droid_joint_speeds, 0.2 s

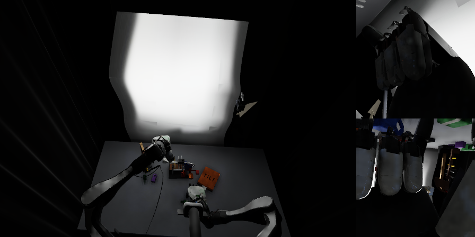R joints -48 -80 47 73 64 -106, 355 -27 15, 3 64 -77, -100 8 3, 46, tips 30 111 76, 33 40 82, 25 75 10, 40 75 -2, 55 74 -17. L joints -13 -73 69 38 65 -3, 501 84 274, -2 -78 -62, 95 18 -26, 38, tips 34 -106 71, 35 -42 73, 16 -73 11, 30 -72 -4, 44 -72 -18. Camera -44 45 1166, 68 1 -73, 5 -100 3

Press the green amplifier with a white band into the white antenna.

[-0.01, -0.03, 0.01, -0.01, 0.05, -0.02, 0.91, 0.009, -0.069, -0.011, 0.001, 0.055, -0.015, 0.000, 0.000, 0.000, 0.000, 0.000, 0.000, 0.000, 0.000, 0.000, 0.00, 0.00, 0.00, 0.00, 0.00, 0.00, 0.55, 0.000, 0.000, 0.000, 0.000, 0.000, 0.000, 0.000, 0.000, 0.000, 0.000, 0.000, 0.000, 0.000, 0.000, 0.000]
